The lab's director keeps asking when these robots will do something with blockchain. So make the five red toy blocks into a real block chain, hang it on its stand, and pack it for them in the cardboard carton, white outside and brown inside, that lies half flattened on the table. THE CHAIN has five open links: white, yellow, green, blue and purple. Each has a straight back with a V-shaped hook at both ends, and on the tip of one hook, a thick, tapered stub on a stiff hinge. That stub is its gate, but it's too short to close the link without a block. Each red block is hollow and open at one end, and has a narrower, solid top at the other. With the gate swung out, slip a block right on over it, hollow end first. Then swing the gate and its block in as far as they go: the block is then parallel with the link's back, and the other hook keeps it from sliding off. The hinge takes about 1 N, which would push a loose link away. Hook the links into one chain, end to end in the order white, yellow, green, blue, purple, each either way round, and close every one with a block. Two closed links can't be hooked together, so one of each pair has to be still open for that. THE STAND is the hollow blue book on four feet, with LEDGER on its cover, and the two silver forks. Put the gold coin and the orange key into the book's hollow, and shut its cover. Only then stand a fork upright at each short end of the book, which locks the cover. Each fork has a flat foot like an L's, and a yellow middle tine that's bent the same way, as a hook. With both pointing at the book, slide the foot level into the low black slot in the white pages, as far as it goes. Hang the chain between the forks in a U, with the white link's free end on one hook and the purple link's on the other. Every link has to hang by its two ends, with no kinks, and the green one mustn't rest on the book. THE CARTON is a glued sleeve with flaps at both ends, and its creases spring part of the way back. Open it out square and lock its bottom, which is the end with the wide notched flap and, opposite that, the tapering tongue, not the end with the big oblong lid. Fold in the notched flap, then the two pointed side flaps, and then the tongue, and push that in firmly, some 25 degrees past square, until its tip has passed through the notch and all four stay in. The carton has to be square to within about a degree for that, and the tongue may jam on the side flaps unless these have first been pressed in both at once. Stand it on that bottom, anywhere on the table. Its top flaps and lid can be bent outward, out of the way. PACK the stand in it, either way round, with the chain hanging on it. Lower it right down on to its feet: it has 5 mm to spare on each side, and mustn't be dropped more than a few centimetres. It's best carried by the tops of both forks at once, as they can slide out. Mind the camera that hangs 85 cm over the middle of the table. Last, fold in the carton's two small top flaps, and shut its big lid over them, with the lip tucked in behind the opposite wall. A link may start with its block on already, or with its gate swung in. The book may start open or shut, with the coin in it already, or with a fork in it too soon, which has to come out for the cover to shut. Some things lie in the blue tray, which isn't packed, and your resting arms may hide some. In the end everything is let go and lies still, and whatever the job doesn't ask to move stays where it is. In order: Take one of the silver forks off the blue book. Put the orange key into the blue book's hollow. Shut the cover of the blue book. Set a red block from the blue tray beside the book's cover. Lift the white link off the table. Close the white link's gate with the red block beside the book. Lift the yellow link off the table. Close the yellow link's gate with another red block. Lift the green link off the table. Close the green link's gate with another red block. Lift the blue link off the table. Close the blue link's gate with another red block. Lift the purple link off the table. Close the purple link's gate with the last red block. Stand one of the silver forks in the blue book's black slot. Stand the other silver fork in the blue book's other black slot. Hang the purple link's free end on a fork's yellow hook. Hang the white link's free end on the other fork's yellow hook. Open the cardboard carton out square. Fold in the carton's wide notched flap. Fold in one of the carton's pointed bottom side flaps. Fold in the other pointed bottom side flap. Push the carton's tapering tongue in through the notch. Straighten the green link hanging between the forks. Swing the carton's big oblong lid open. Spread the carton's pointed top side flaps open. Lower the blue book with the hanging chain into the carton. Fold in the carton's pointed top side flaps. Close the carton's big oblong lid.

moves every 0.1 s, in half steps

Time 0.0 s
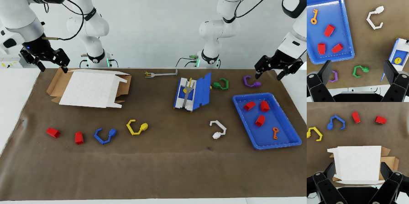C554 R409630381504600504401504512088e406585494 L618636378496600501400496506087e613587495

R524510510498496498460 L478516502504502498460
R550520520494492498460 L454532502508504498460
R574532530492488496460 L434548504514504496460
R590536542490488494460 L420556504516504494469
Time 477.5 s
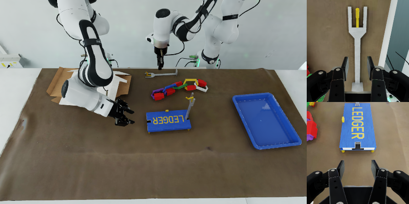C554 R480699370570571505507500400056e414596471 L516703464501600501493499600035e610584516

L502572498
L500558498
L500550498
L500540496
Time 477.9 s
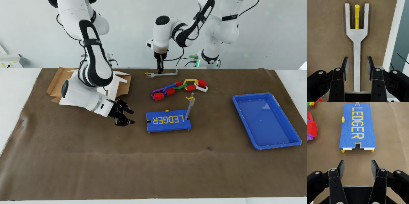C554 R480699370570571505507500400056e414596470 L516711464501600502493499600035e606585513

L502534496
L502530496
L502530496
L502528496
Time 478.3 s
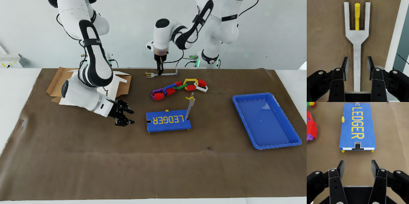C554 R480699370570571505507500400056e414596470 L516714464501600502493498600035e604585512

L502528496
L502528496
L502522496
L502518496
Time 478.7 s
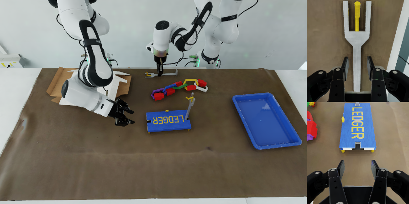C554 R480699370570571505507500400056e414596470 L516717464501600502493498600035e602585511

L502512496
L502510496
L502510496
L502510496
L502510496
L502510496
L502514494
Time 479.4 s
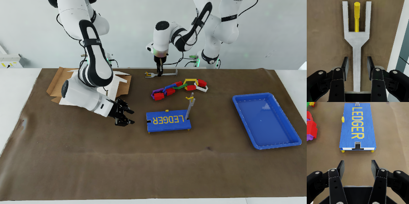C554 R480699370570571505507500400056e414596470 L516717464500600502493498600035e602585510

L502518492
L504516492496502500464
L502510492496502500464
L502506494498502500465
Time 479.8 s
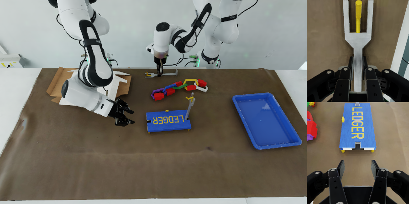C554 R480699370570571505507500400056e414596470 L516719464500600501493499600015e601585510

L502502496498502500482
L502504496498502500486
L502504496498502500486
L502504496498502500486
L502504496
L502504496
L502502496
L502502496
